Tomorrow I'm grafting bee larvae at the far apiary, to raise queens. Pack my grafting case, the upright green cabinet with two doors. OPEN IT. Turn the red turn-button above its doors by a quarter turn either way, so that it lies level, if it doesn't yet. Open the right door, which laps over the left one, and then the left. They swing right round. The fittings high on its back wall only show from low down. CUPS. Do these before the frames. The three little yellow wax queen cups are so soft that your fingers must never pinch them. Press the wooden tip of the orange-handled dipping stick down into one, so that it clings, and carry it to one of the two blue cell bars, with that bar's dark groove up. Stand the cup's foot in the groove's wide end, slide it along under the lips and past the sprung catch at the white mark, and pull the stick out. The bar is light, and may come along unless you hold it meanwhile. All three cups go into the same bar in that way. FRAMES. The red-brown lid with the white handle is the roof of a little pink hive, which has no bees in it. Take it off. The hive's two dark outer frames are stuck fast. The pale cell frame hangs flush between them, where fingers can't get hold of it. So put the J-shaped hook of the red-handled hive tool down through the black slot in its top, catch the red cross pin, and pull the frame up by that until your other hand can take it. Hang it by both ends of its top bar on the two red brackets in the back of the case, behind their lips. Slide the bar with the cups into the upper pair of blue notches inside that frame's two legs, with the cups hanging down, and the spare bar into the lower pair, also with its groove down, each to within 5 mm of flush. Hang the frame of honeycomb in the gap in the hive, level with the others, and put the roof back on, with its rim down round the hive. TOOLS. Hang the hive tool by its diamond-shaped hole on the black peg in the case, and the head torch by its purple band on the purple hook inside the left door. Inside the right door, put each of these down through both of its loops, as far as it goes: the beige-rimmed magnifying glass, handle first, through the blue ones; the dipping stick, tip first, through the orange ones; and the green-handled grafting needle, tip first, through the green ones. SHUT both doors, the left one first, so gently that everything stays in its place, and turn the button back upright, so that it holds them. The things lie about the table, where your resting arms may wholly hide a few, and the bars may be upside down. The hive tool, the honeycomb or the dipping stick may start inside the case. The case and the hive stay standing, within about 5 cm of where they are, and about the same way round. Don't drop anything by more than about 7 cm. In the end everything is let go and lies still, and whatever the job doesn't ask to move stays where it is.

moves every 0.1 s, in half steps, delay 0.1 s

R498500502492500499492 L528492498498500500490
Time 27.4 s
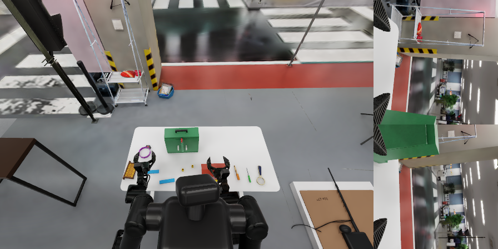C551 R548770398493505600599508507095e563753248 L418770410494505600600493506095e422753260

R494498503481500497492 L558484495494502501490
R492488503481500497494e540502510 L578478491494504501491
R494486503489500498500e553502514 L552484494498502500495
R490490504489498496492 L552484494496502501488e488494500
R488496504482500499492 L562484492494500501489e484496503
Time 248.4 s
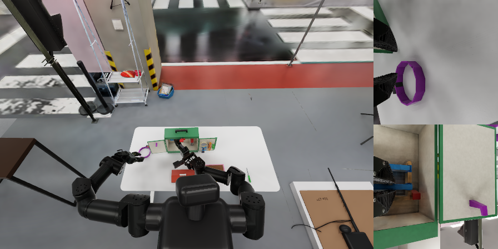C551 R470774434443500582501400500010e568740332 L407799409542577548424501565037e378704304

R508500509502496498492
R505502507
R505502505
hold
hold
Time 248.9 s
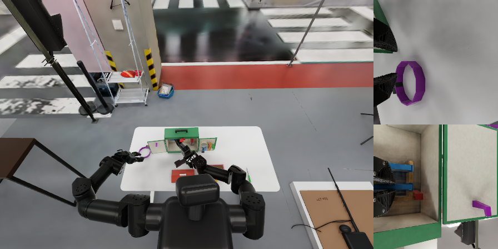C551 R471774436441500581500400500010e569739333 L407799409542577548424501565037e378704304

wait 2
R499500504500500500508
R498498511
R498498512
R500498512
R502498512
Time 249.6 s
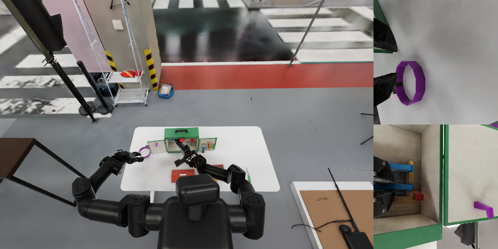C551 R470774437441500581500400500010e568738333 L407799409542577548424501565037e378704304

R500500500
R500500500
hold
hold
hold
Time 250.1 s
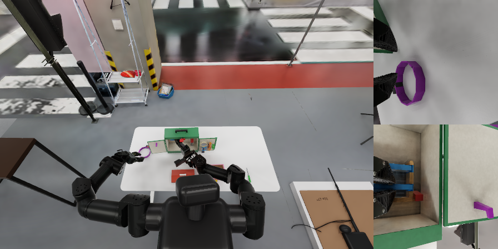C551 R470774437441500581500400500010e568738333 L407799409542577548424501565037e378704304

hold
R500504502500498500514
R500506502500498500508
R502506502500500500508
hold
R505500495
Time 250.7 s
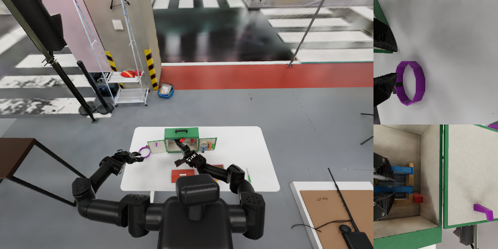C551 R470775437440500580500400500018e568738333 L407799409542577548424501565037e378704304

R509500491
R512502486
R512504484
R510504484
R510504484
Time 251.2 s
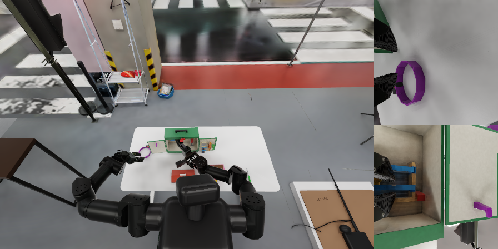C551 R472774435441499581500400499020e571739332 L407799409542577548424501565037e378704304

R506504489
R509504492500500500481
R512502496500500500481
R512502498500500498487
R506502499
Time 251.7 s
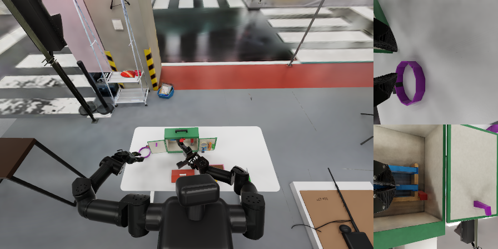C551 R475774433441499581500400499000e573739331 L407799409542577548424501565037e378704304

hold
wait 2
R501502504
R500502510
R500500510
R497498507
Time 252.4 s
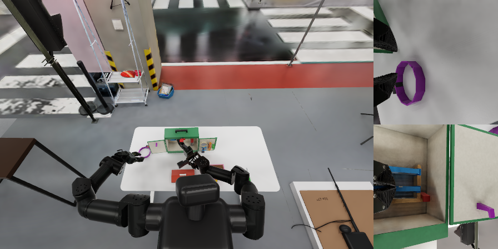C551 R475775435441500581499400499000e574739332 L407799409542577548424501565037e378704304

R497498507
R497498509
R498496511
R500500500
R500500500
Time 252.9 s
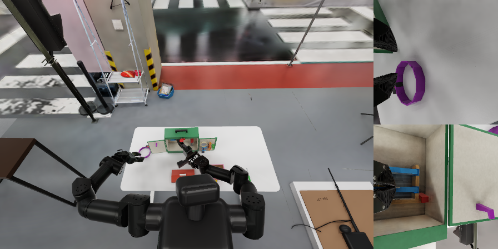C551 R474775435440500580499400499000e573738332 L407799409542577548424501565037e378704304

hold
hold
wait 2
R519500477500498500500
R537500453
R545506440
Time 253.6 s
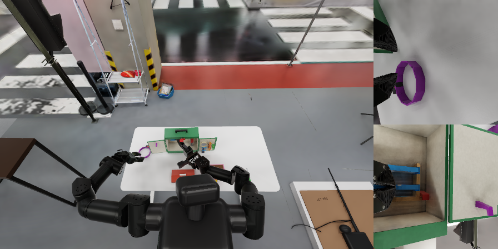C551 R477774433440499580499400499000e576739331 L407799409542577548424501565037e378704304

R530508434488500500514
R524512435478500500506
R515508441469500499506
R512510449465500498500
R505502455465500500505
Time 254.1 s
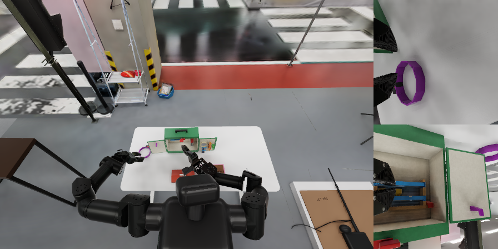C551 R485778419442515580497401517005e590739324 L407799409542577548424501565037e378704304

R507506456465502500505
R507506456465502500507
R507508456463502498505
R507506458465502498506
R506500461467502499505
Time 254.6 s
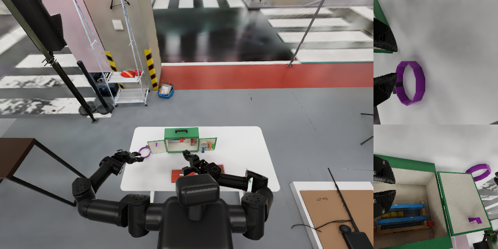C551 R488783407444543571495413549012e596736323 L407799409542577548424501565037e378704304

R510504460465502500507
R510504460465502498505
R510504462465502498507e500500500
R506502463465502500505e496502501
R506506461465502500507
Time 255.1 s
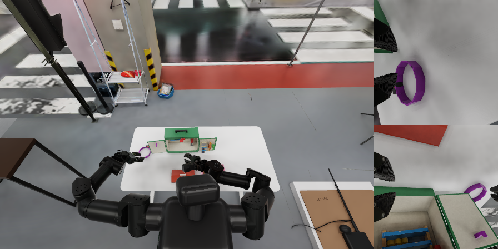C551 R491786396448566554494434575021e597735324 L407799409542577548424501565037e378704304

R505506459465502498505
R506504461465502498506
R504502463467502499500
R506504465467502499507
R506506463465502498505
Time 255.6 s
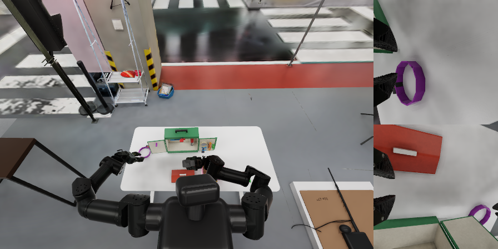C551 R493789385450581530495462592029e596734327 L407799409542577548424501565037e378704304

R503502481480502499500
R502500486484502501505
R506506475477502498500
R504504477479502497500
R500498490490500500500
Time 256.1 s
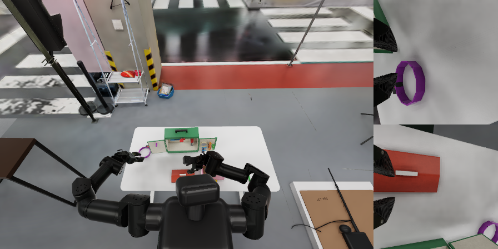C551 R495791378453587512496484599036e593733329 L407799409542577548424501565037e378704304

R500500490490500500500
R502502488488500500500
R502500489490500500500
R502502488490502500500
R500500488488502500500
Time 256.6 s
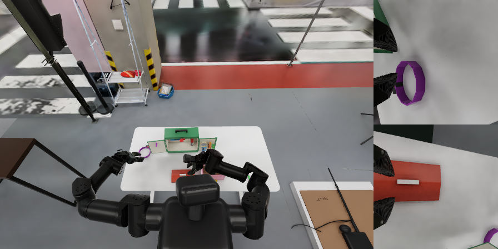C551 R496792374453588504497494600036e592732330 L407799409542577548424501565037e378704304

R500502488488500500500
R501500496
hold
hold
hold
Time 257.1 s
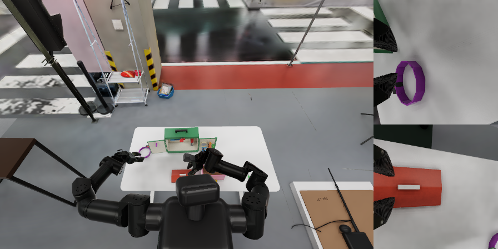C551 R496793372454589498497501600036e591732331 L407799409542577548424501565037e378704304

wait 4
R484524499500500500495
R471542499500500500495
R472548490
R481540495500500500495
R483534497
R487530496
